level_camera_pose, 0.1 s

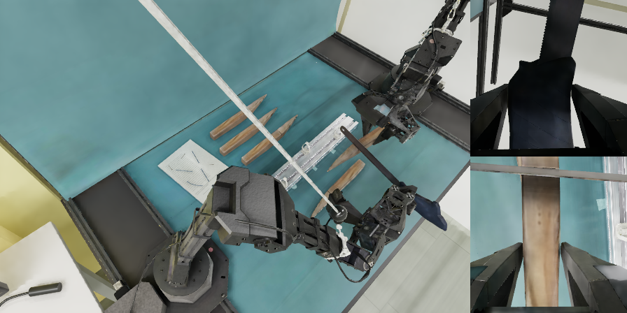R 357 632 490, -13 99 -9, -56 0 83, 27. L 389 620 313, 72 7 69, -9 -98 19, 45. Camera 792, 0 83 56, 100 0 0
R589658373487599491444500583027 L597655328572507569491402519045

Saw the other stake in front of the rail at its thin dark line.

R589658372486599491444500583000 L598657325574509567493402520000
